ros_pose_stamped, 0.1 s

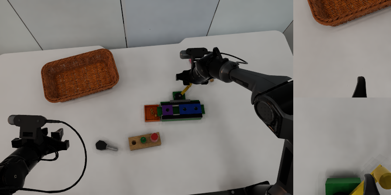R 435 -196 77, 22 -2 -98, -10 -100 0, 39. L 268 286 205, 60 -13 -79, -19 -98 1, 39. Camera 76 34 846, 38 -6 -92, -14 -99 0
right_pose: {position: {x: 0.4348, y: -0.1957, z: 0.0770}, orientation: {x: 0.993, y: -0.048, z: 0.109, w: 0.003}}
right_gripper: {position: 0.0394}
left_pose: {position: {x: 0.2685, y: 0.2859, z: 0.2055}, orientation: {x: 0.942, y: -0.088, z: 0.323, w: 0.036}}
left_gripper: {position: 0.0392}

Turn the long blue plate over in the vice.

right_pose: {position: {x: 0.3825, y: -0.1878, z: 0.0945}, orientation: {x: 0.998, y: -0.045, z: 0.053, w: 0.000}}
right_gripper: {position: 0.0809}
left_pose: {position: {x: 0.2684, y: 0.2859, z: 0.2054}, orientation: {x: 0.942, y: -0.088, z: 0.323, w: 0.037}}
left_gripper: {position: 0.0401}
